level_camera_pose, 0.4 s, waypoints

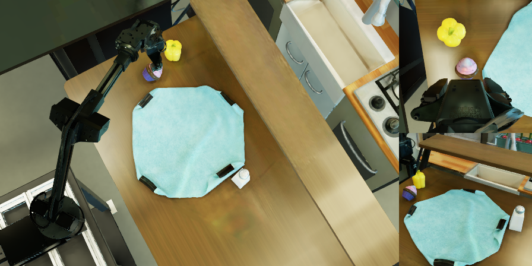R -118 1212 531, -1 100 0, 47 1 -88, 55. Camera 1322, 0 96 27, 100 0 0
R471803383499600500547501412055

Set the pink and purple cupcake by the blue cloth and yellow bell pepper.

done
